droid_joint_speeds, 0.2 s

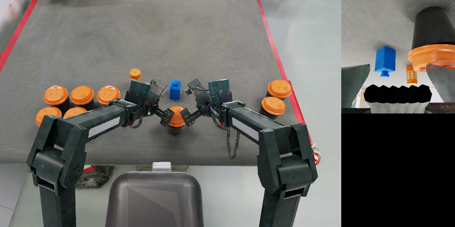R joints 12 115 75 -6 -17 -19, 492 -85 113, 54 44 -72, -63 78 0, 87. L joints -24 118 77 -5 9 13, 487 37 113, 56 -42 -72, 60 80 0, 87. Camera -17 -1 842, 55 0 -84, 2 -100 2

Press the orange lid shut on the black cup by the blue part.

[0.00, 0.05, -0.06, -0.19, 0.12, -0.06, 0.00, 0.00, 0.05, -0.04, -0.25, -0.10, 0.04, 0.00]
